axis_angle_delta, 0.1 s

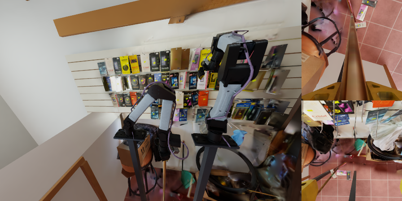R 277 -286 571, 49 2 -87, 2 -100 -1, 82. L -1 27 82, 9 -1 -100, -95 -31 -8, 22. Camera -416 12 672, 91 18 -36, 16 -98 -7

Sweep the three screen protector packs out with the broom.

right position: 0.0 0.0 0.0; rotation: 0.26 0.44 -0.86 0.1; gripper: 8.3
left position: 2.7 2.7 0.3; rotation: 0.57 0.55 0.61 8.3; gripper: 0.0
